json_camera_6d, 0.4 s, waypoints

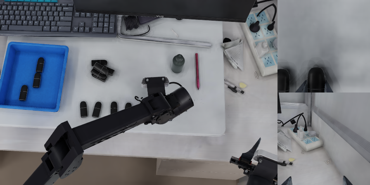R 357 147 1007, 41 -82 41, 91 34 -23, 57. L 52 55 1144, -2 0 100, 100 -5 2, 20. Camera 1110, 0 -34 -94
{"right": {"position": [0.357, 0.147, 1.007], "rotation": [-0.054, -0.469, -0.881, 0.912, 0.336, -0.235], "gripper": 0.057}, "left": {"position": [0.052, 0.055, 1.144], "rotation": [-0.053, -0.999, -0.006, 0.998, -0.053, 0.019], "gripper": 0.020}}

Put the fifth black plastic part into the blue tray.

{"right": {"position": [0.357, 0.147, 1.008], "rotation": [-0.053, -0.469, -0.882, 0.912, 0.336, -0.234], "gripper": 0.056}, "left": {"position": [0.020, 0.040, 1.107], "rotation": [-0.048, -0.999, -0.009, 0.999, -0.048, 0.012], "gripper": 0.008}}
